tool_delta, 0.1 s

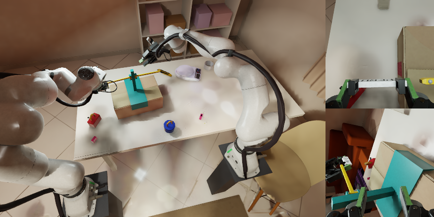R -141 813 981, -80 50 -34, 34 83 44, 50. L -414 850 752, -20 87 45, 94 3 35, 75. Camera 1084, 0 81 59, 100 0 0

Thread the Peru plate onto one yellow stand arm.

R500500500500500500501 L507506498499501497460
